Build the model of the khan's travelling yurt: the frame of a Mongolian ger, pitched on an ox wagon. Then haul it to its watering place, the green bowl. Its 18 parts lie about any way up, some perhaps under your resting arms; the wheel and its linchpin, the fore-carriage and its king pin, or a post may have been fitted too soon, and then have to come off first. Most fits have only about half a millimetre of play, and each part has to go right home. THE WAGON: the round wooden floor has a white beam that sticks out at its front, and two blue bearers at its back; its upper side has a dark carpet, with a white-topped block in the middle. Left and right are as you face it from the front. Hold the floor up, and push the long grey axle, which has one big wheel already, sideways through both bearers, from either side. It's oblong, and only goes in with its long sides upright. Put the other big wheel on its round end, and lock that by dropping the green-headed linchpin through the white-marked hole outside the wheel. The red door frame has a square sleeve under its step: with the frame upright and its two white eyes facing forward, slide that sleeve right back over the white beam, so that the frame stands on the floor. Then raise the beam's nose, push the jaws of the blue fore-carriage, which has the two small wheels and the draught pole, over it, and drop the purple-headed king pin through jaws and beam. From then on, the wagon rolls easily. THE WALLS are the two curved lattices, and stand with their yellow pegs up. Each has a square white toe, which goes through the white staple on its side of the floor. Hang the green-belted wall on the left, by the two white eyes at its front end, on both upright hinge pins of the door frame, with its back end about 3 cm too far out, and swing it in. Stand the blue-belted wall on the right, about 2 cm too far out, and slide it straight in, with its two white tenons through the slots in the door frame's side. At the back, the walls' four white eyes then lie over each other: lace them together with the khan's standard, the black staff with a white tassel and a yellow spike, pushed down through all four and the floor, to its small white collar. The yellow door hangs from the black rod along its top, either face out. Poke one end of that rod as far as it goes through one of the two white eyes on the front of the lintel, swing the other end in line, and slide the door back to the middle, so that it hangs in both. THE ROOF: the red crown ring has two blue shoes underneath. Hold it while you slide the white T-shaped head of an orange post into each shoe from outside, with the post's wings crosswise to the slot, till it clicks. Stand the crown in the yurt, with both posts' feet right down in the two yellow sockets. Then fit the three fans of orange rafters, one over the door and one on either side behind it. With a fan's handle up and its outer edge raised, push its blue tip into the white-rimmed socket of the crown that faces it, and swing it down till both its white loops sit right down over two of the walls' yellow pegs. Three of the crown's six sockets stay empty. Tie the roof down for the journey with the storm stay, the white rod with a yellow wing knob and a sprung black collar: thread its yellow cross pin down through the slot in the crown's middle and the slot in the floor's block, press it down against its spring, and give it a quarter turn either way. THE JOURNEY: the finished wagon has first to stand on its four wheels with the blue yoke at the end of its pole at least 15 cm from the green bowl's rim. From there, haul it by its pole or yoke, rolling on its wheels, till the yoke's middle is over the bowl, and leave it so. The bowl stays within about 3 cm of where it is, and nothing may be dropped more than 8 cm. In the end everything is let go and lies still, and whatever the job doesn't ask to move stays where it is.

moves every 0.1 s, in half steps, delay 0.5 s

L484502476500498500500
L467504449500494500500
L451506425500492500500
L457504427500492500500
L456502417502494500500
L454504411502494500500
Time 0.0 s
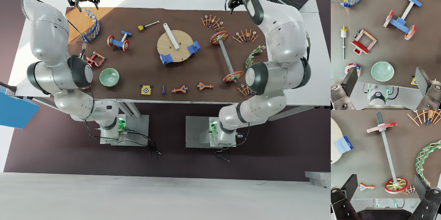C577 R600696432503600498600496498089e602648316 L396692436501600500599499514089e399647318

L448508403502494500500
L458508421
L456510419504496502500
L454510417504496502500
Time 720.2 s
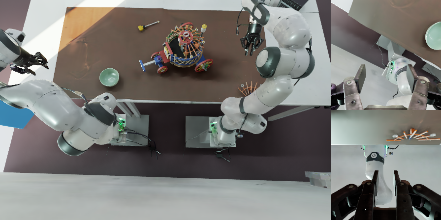C577 R630736390496563422600501496026e619657335 L340698351501600501588499547066e423658270

R571596473486492498500
R564598477488492498500
R552604479490492498500
R542604481494490496500
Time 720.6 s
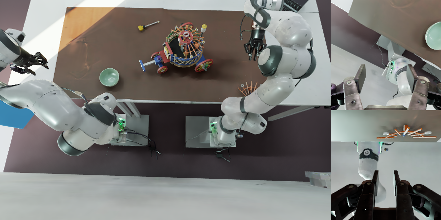C577 R637741385496558418600501496026e622659337 L340698351501600501588499547066e423658270

R536600483496490496500
R528578487498490496500
R520566484498492496500
R518556484500492496500
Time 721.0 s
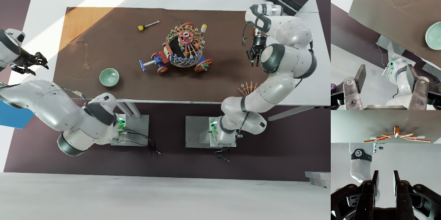C577 R645753381495552414600502496026e627662340 L340698351501600501588499547066e423658270

R516552484502492494500
R516550484502492494500
R514546486502492494500
R514542488500492494500
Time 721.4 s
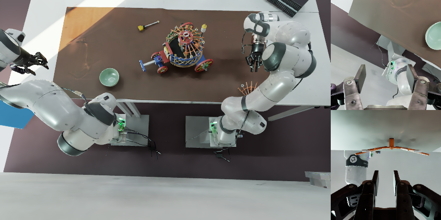C577 R647764378496549413600503497026e630665342 L340698351501600501588499547066e423658270

R514538488502492494500
R514538490502492494500
R514540490502492494500
R514536492502492492500
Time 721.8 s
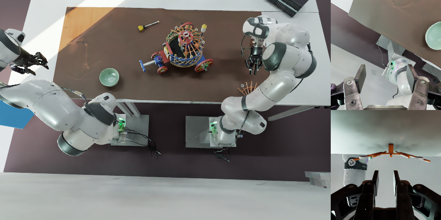C577 R648768375496549413600503497026e631666342 L340698351501600501588499547066e423658270

R514530494502494492500
R514526498502494492500
R514522500502494492500
R514522502502494492500
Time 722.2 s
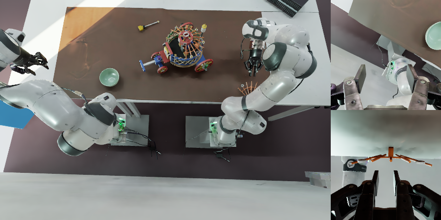C577 R648770374496549413600504497026e631666342 L340698351501600501588499547066e423658270

R514522502502494492500
R508520500500494494500
R502516500
R500510502
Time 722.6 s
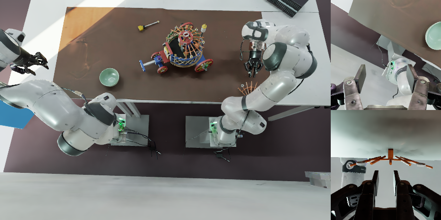C577 R648771373496549413600503497026e631666342 L340698351501600501588499547066e423658270

R498504504
hold
R502498504
R502496504
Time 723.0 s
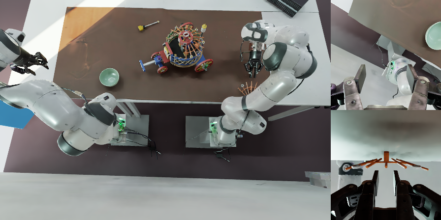C577 R650774373500549413600501500026e631666342 L340698351501600501588499547066e423658270

R502496504
R502496504
R500496504
R500496504
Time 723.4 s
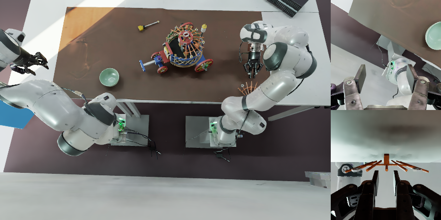C577 R649774373500549413600500501026e632667343 L340698351501600501588499547066e423658270

R500498502
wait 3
R498508482
R499516470
R499518466
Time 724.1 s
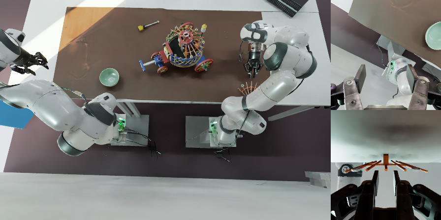C577 R650774373500550413600500500026e632667343 L340698351501600501588499547066e423658270

R501522458
R501522458
R503520460
R503516464
R503512466
R503510466
R505508464
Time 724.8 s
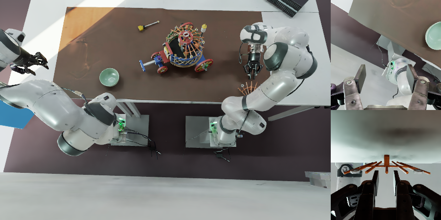C577 R649777370499548413600501500026e632667342 L340698351501600501588499547066e423658270

R505506464
R505502468
R505498474504500496500
R504496478504500496500
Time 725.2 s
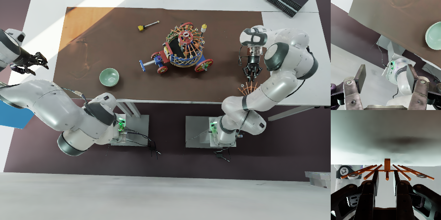C577 R649779367499548412600502500026e633667342 L340698351501600501588499547066e423658270

R504496480504500496500
R504496482504500496500
R504498482504500496500
R502496482
